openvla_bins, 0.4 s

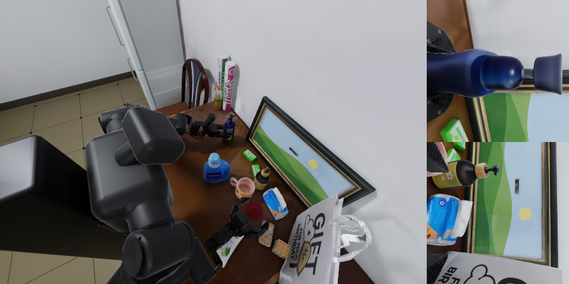R 210 292 730, 78 -28 56, 58 66 -48, 108. L 110 -68 1119, 91 6 41, 22 78 -58, 53. Camera 949, 0 -60 -80

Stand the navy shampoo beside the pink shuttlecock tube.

128 128 128 128 128 128 255 128 122 121 128 129 128 29
